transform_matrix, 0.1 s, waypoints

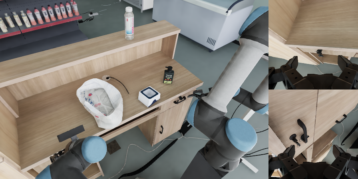R 348 -504 -70, 52 67 -53, -68 -4 -73, 85. L 339 285 100, 57 37 -73, 22 -93 -30, 85. Camera -66 184 777, 60 -35 -71, -51 -86 0
right matrix: 0.509 -0.683 0.524 0.348 -0.745 -0.045 0.665 -0.504 -0.431 -0.729 -0.532 -0.070; gripper: 0.085
left matrix: 0.794 0.216 0.568 0.339 -0.014 -0.928 0.373 0.285 0.608 -0.305 -0.733 0.100; gripper: 0.085

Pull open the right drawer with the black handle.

right matrix: 0.508 -0.682 0.527 0.349 -0.745 -0.040 0.666 -0.507 -0.433 -0.730 -0.528 -0.074
left matrix: 0.795 0.215 0.567 0.338 -0.015 -0.928 0.372 0.285 0.606 -0.305 -0.735 0.099
